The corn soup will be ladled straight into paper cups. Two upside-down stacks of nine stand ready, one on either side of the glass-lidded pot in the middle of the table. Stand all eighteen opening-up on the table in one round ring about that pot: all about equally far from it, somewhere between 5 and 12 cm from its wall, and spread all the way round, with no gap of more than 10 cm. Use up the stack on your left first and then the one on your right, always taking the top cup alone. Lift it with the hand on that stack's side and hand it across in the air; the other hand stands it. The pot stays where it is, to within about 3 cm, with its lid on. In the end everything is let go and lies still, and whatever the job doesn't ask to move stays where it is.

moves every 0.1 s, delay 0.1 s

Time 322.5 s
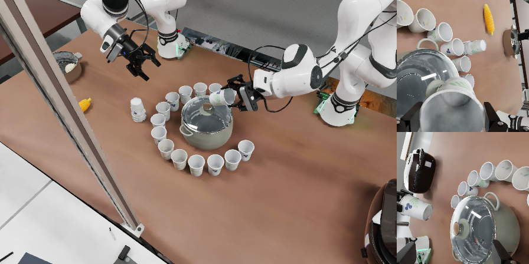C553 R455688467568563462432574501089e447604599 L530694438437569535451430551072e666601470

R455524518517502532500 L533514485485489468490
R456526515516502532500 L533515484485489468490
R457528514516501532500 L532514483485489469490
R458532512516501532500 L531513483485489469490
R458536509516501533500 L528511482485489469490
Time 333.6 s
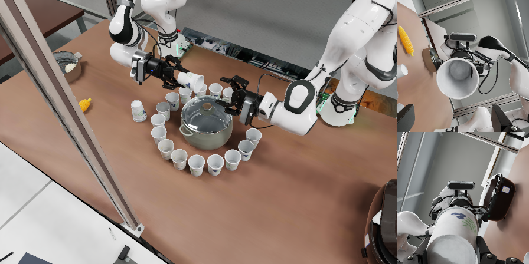C553 R494676446586497449483592466056e457610579 L516679436416503554515405528089e652606458

R506511492505502501490 L480503493499498504500
R502513495506502501490 L485503492499498503500
R501512496506502501490 L487505491499497503500
R501512496505502501490 L487506491500498503500
R501512496505501500490 L488506491500498503500
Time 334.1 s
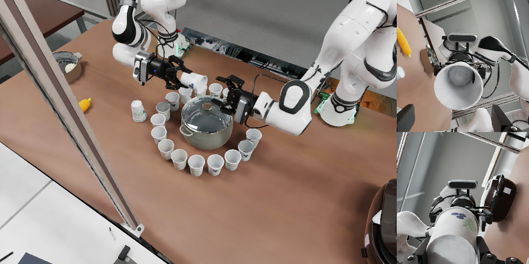C553 R495677445586498449482593467056e458611578 L514678436416502554516405528089e649607457

R502510497504501500490 L489506492
R502507498503501500490 L491505494
R502504499 L495503496
L499500498
L502498499
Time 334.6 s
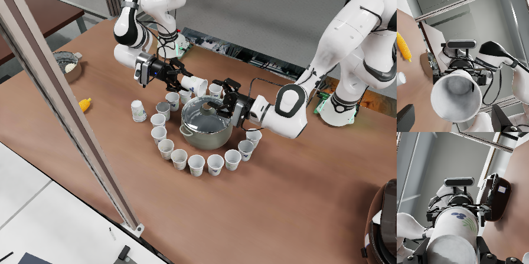C553 R496680444585500448482594470056e459611578 L510680435415500553517406529089e646609456

R499498500 L503497500
R498498501 L503497501
R498499501 L503497502
R498499501 L502498502
R498499501 L502498502
R498499501 L503498501
L503498501
L503498501
L503499501
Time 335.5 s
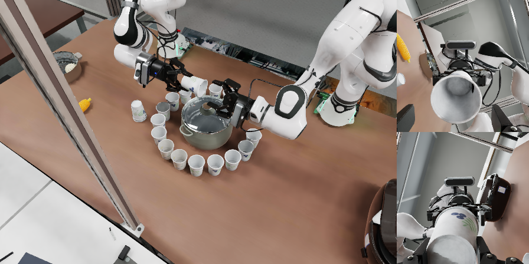C553 R495679444585500448482594470056e459611578 L511680434415500553518406529089e646609456

L503500501
L503501501
L502502501
L502502501
hold
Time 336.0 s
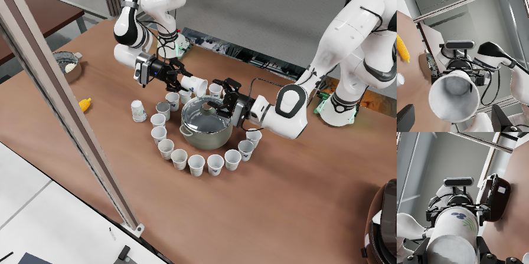C553 R495679444585500447482594470056e459611578 L511679435415500553518406529089e646609456

hold
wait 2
L494500502
L488500505
L482500508
L477499510
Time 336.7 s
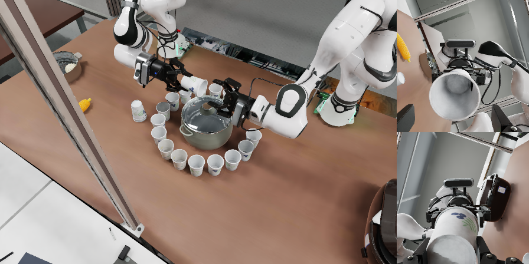C553 R495679444585500447482594470056e459611578 L511680436415500553517406529089e646608456

L474498509
L473499509
L474500507
L475502505
L478503502
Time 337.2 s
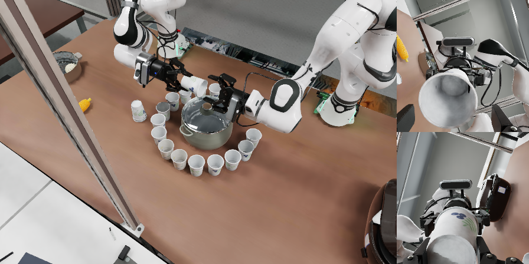C553 R495679444585500447482594470056e459611578 L506678440415501553518406530089e646608457

L481505499
L483505497
L484506496
L485505496
L485505496
